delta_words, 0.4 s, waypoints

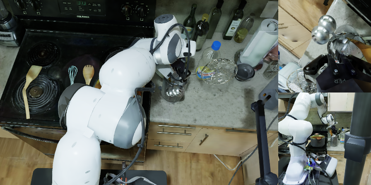R 203 955 559, 33 93 -18, -47 33 82, 22. Camera 1098, 0 89 45, 100 0 0

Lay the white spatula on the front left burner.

R left 1 down 6 near 1 ccw 1 close 22
